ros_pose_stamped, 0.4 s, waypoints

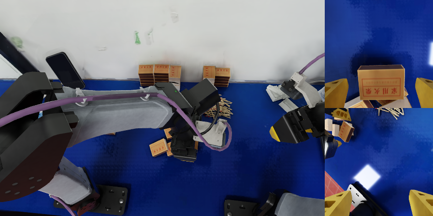R 192 -243 148, -1 50 -86, 49 -75 -44, 61. L 180 -38 37, -1 -26 -97, -100 9 -1, 73. Camera -12 -13 619, 45 11 -89, 11 -99 -7
right_pose: {position: {x: 0.1920, y: -0.2428, z: 0.1477}, orientation: {x: -0.934, y: -0.244, z: -0.063, w: 0.253}}
right_gripper: {position: 0.0610}
left_pose: {position: {x: 0.1805, y: -0.0380, z: 0.0370}, orientation: {x: 0.668, y: -0.733, z: 0.093, w: 0.092}}
left_gripper: {position: 0.0728}

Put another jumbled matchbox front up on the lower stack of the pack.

right_pose: {position: {x: 0.1917, y: -0.2430, z: 0.1475}, orientation: {x: -0.934, y: -0.244, z: -0.062, w: 0.253}}
right_gripper: {position: 0.0617}
left_pose: {position: {x: 0.1804, y: -0.0371, z: 0.0306}, orientation: {x: 0.674, y: -0.729, z: 0.088, w: 0.086}}
left_gripper: {position: 0.0554}
